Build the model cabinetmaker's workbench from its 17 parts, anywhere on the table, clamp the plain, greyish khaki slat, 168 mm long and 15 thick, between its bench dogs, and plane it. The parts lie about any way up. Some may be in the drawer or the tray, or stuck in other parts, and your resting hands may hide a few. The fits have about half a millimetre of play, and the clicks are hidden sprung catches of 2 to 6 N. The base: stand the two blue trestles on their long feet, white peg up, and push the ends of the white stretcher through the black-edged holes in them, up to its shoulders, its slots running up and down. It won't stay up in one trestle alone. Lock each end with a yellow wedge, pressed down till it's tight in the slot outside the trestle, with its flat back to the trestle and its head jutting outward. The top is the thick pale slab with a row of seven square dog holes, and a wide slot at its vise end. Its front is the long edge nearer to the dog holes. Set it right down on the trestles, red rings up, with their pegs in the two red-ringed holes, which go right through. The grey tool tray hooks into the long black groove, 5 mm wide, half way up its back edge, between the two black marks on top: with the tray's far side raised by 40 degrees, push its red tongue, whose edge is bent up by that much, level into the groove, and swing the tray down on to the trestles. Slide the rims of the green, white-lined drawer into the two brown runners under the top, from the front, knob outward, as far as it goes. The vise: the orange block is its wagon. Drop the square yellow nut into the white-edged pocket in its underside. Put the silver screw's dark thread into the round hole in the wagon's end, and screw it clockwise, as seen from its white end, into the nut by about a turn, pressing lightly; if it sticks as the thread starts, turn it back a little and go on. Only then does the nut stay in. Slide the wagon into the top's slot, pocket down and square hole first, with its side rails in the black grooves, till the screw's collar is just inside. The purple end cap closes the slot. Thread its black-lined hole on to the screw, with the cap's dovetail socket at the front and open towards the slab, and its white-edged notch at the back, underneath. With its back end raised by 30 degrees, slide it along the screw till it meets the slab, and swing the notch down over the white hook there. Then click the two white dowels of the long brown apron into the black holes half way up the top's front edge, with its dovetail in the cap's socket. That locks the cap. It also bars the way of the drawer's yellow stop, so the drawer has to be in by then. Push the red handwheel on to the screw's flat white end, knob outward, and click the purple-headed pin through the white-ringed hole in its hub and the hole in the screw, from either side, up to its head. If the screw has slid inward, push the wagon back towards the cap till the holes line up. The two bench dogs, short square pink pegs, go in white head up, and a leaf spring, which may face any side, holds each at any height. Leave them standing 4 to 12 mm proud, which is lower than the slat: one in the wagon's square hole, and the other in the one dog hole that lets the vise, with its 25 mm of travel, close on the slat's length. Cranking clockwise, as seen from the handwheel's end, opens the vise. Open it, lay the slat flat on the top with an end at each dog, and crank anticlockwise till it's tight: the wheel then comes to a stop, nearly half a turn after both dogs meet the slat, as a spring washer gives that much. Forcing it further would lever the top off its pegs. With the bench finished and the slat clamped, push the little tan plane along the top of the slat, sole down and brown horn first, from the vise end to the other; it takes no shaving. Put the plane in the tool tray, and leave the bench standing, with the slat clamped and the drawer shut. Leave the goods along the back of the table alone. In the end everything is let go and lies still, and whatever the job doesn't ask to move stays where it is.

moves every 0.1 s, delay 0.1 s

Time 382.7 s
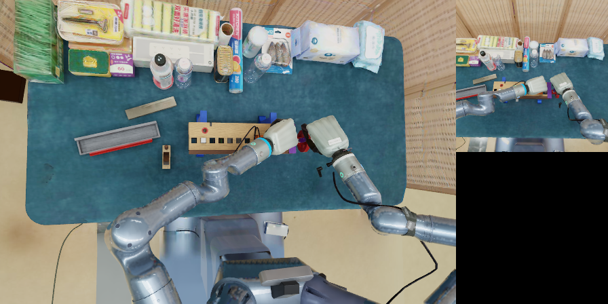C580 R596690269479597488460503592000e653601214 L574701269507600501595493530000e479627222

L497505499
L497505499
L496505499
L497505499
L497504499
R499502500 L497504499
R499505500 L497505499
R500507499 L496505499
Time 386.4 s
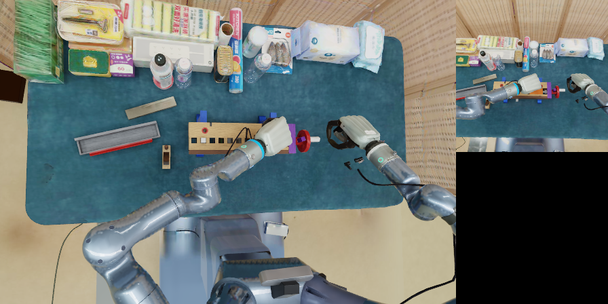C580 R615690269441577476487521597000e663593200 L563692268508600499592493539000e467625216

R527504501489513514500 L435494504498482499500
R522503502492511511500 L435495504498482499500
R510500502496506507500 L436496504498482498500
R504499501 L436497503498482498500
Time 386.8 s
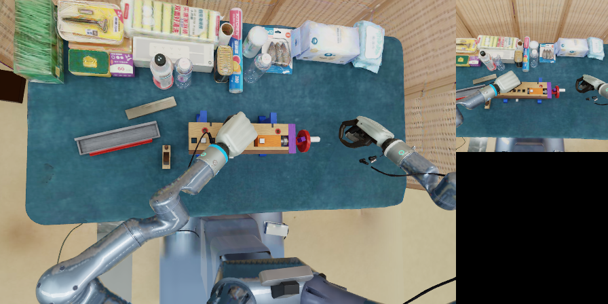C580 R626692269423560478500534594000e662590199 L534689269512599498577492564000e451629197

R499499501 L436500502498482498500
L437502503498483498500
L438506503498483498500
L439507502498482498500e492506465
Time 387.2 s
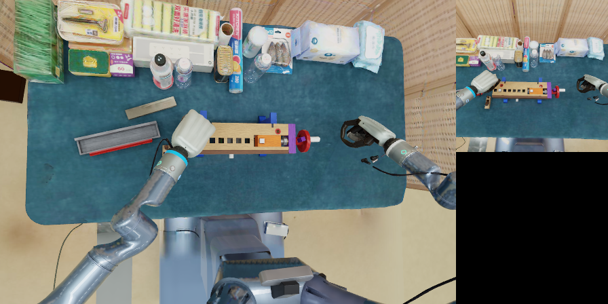C580 R626692269423560478500534594000e662590200 L507690270516599499558492581000e444630181

L438512501497482498500e495509468
L440514501497482497500
L441517501497481496500
L443518502498482497500
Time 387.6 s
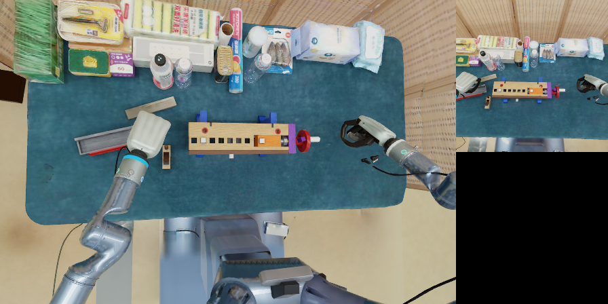C580 R626692269423560478500534594000e662590200 L485695270518598499537494593000e442633170

L443522502498483498500
L444523502498483498500
L445524502498483497500
L446525502499483497500
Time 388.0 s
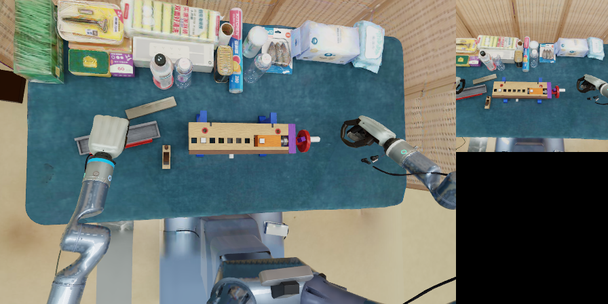C580 R626692269423560478500534594000e662590200 L458706271522598502509496600000e443638165

L447526502498483497500
L447527502498483497500
L450524504499484498500
L455525503498486498500
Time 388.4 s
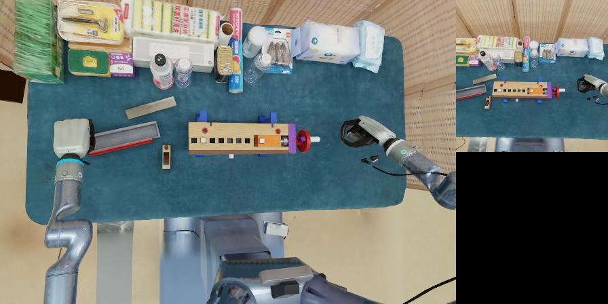C580 R626692269423560478500534594000e662590200 L437716271524597504487499599000e445642167

L474522503499491498500
L491519503500496499500
L502512503
L501503502
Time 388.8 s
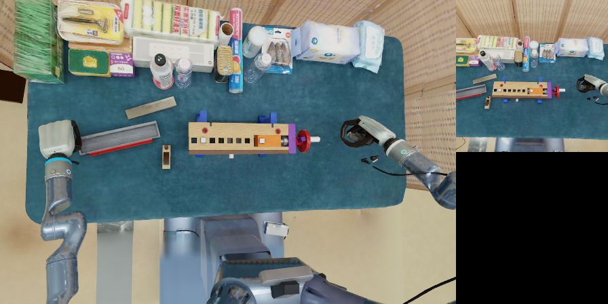C580 R626692269423560478500534594000e662590200 L427725271525597505475501597000e447645172

L501498502
hold
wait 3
L501508501501500500531
L501516502501500500531
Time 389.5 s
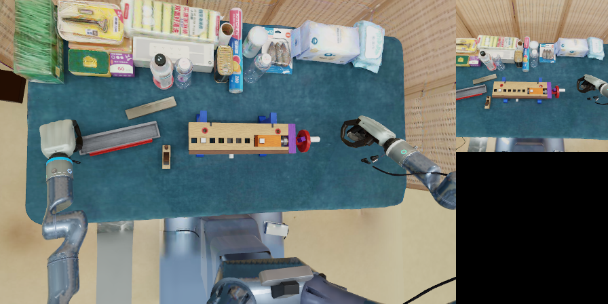C580 R626692269423560478500534594000e662590200 L427726271525597506475500597004e448646173

L504519502500501500518
L505516503501501499505
L504511502
L503508501
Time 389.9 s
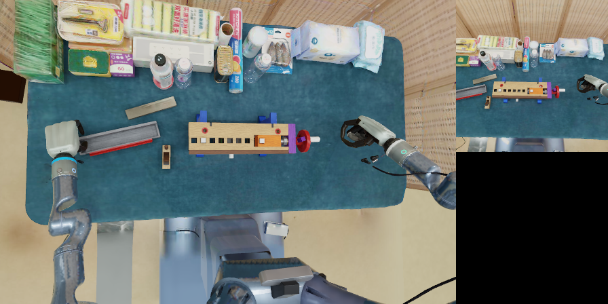C580 R626692269423560478500534594000e662590200 L428733271525597506476500597023e449648177

L503503502
L502501501
hold
hold
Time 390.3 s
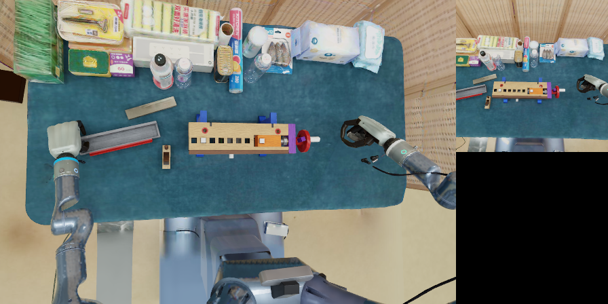C580 R626692269423560478500534594000e662590200 L428734272526596506476500597023e450649177

hold
L501499501500500500472
L500499501500500500472
L500500500
hold
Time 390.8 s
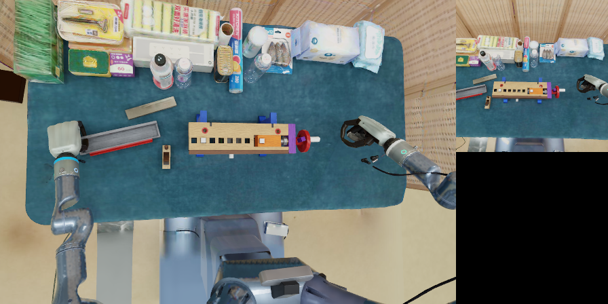C580 R626692269423560478500534594000e662590200 L428734272526596507476500597007e450649177

hold
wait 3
R510497495501498498500 L500489500
R520494490503497496500 L500478500
R538489483505497493500 L498459501
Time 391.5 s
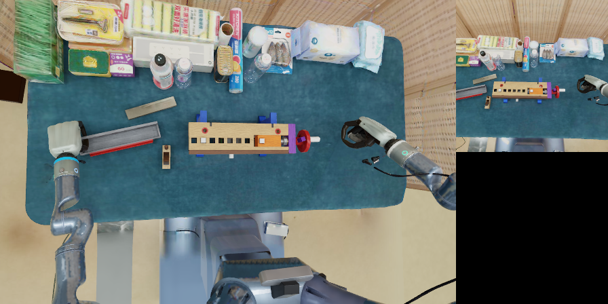C580 R629691267425562477498532595000e664589195 L429730272526596507476500597007e449647174

R548485478507496492500 L498448499
R555484476508496491500 L496441499501499501498
R554483475507496492500 L496440498
R550485476506496492500 L496440498501500501498
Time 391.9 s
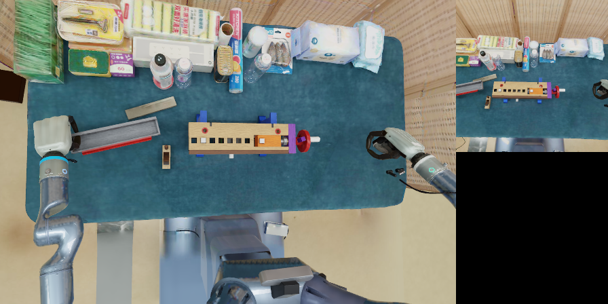C580 R647686259433571479495524597000e670588182 L429710272526596507476499597007e445641168

R547485479507496492500 L498439500
R535489484505497495500 L499440500501500500498
R526492488503498496500e497492492 L500439500e493464494
R512495494502498498500e496493499 L504439500502500499498e496468494
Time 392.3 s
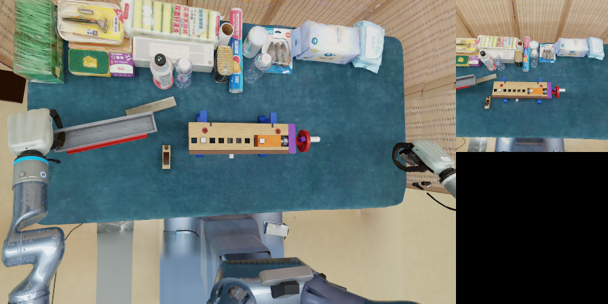C580 R665681251443580481490516598000e672586171 L428681272524597508477497597007e440625164

R504497499 L509440502503501499498
L517442505505501500498
L524444507506501500498
L533452510507503502498
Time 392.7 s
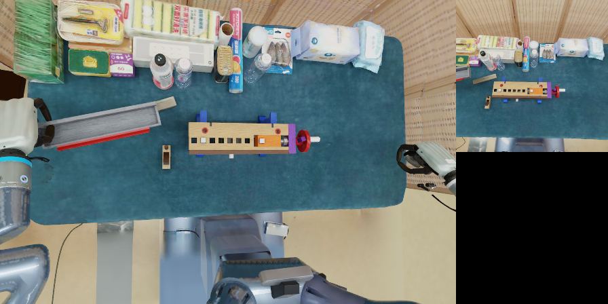C580 R666680251442579482491515598000e671585171 L436657274525596515478491597007e440614163

L539458512508503502498
L546468515509504502498
L549473517510503503498
L553482517510503503498
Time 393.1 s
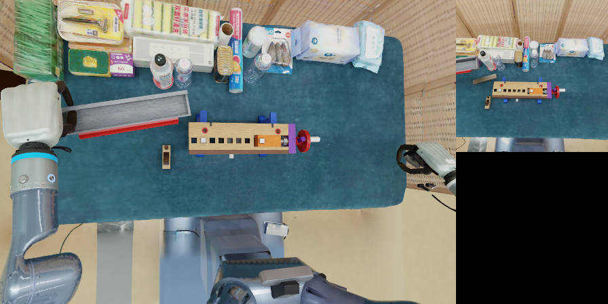C580 R666680251442579482491515598000e671585171 L454643280525593525483479596007e440614168

L554486518510504503498e505532536
L555493518510504502498e510538541
L557497518511503501498
L557500518511503502498
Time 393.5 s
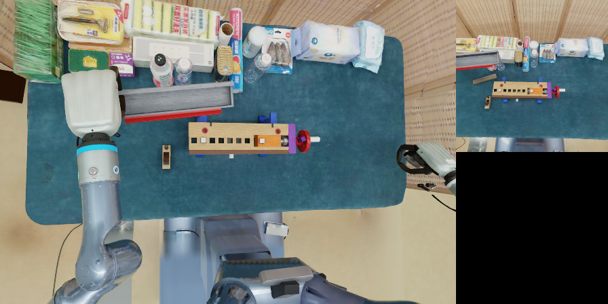C580 R666680251442579482491515598000e671585171 L478640288524589538489464593007e444627183

L557502518511503501498
L557506518511503501498
L558509518511503501498
L556516517511503501498e545547520
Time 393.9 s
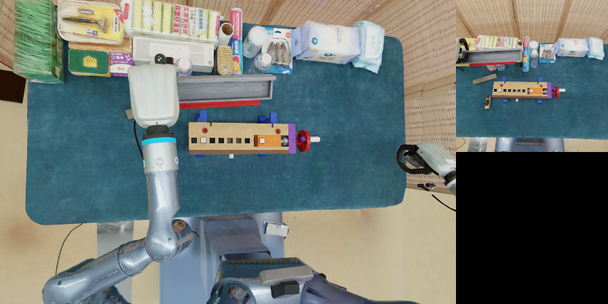C580 R666680251442579482491515598000e671585171 L499642295524584548493452587007e455641197

L554521516510504501498e546548509
L548533513509504501498
L542540511509503501498
L526551507506502502498
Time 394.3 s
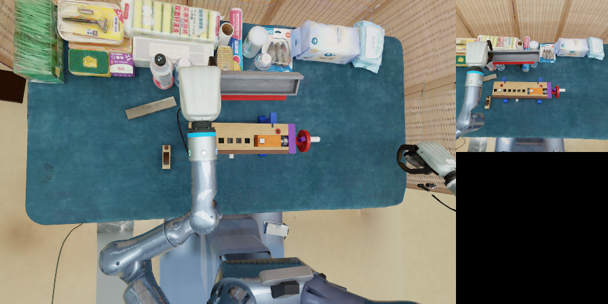C580 R666680251442579482491515598000e671585171 L519654302526577558497441580007e471658200

L514555503504502502498
L505558500503501502498e506511488
L503558498502501502498e505505496
L500554497502501503498
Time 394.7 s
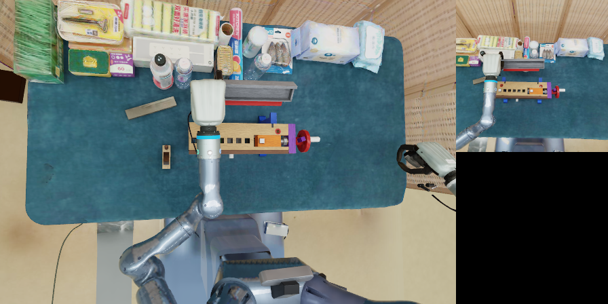C580 R666680251442579482491515598000e671585171 L524678303528574561498437578007e479667193

L499552496502500502498
L500530486
L502508478e492498497
L502497486e491495502
